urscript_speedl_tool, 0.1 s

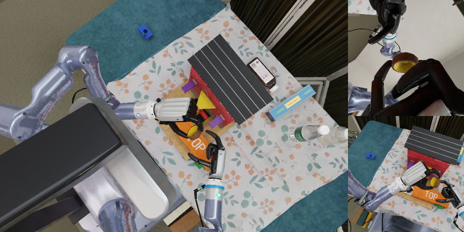R 89 909 50, -68 -35 64, 63 16 76, 93, tips -35 39 129, -36 147 138, -33 84 80, -50 84 71, -68 90 65. L 64 813 75, 47 7 -88, 67 -68 30, 50, tips 47 56 130, 50 126 138, 39 83 80, 54 85 69, 70 91 59. Camera 1108, 0 99 16, 100 0 0

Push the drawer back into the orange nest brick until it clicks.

speedl(in_tool([-0.044, 0.011, -0.019, -0.11, -0.61, -0.07]), a=5) # right
rq_move(0) # right
set_thumb([0.000, 0.000, 0.000]) # right
set_index([0.000, 0.000, 0.000]) # right
set_middle([0.000, 0.000, 0.000]) # right
set_ring([0.000, 0.000, 0.000]) # right
set_little([0.000, 0.000, 0.000]) # right
speedl(in_tool([0.078, -0.089, -0.054, 0.23, 0.44, -0.40]), a=5) # left
rq_move(254) # left
set_thumb([0.000, 0.000, 0.000]) # left
set_index([0.000, 0.000, 0.000]) # left
set_middle([0.000, 0.000, 0.000]) # left
set_ring([0.000, 0.000, 0.000]) # left
set_little([0.000, 0.000, 0.000]) # left
